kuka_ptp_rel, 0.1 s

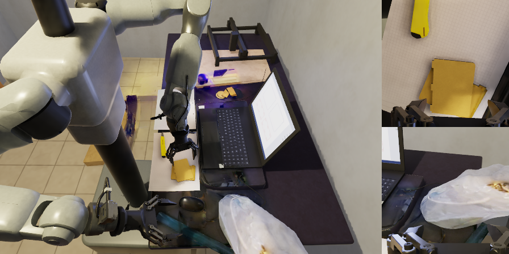R joints 44 -62 -106 138 41 -19 -17, 301 -331 202, 80 22 -56, 27 -96 1, 89. L joints 151 75 -82 -112 66 -33 33, 300 -57 62, 7 -20 -98, 92 39 -2, 89. Camera 345 -538 901, -2 62 -78, 100 3 0

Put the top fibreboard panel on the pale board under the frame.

L: PTP_REL {A1 0.17, A2 0.88, A3 -0.10, A4 0.28, A5 0.59, A6 -0.66, A7 -0.12}
